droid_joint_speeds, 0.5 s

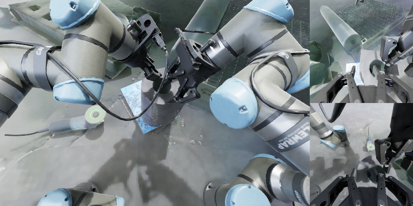R joints -54 -70 -113 -69 121 -67, 330 -51 356, -8 60 -79, 96 27 10, 60. L joints -99 -74 -110 -61 67 52, 424 -12 369, 33 -48 -82, -90 -42 -11, 61. Camera 72 2 745, 49 -3 -87, -2 -100 2

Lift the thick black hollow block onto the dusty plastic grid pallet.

[0.00, -0.02, -0.01, 0.01, 0.01, -0.04, 0.32, 0.00, -0.01, -0.01, 0.02, -0.01, 0.02, 0.31]
